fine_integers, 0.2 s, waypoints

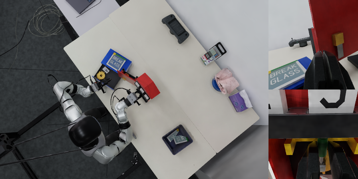R 388 17 214, 100 0 -1, 0 -100 -1, 11. L 266 203 141, 96 -20 22, -16 -97 -19, 0. Camera 229 -99 1504, 9 12 -99, 80 -60 0
38822,1698,21411,-22217,214,-22106,1058,26591,20310,14070,19185,-3887,24463,0

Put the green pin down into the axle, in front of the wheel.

39084,1719,21212,-22157,270,-22128,0,26597,20309,14090,19177,-3877,24459,0
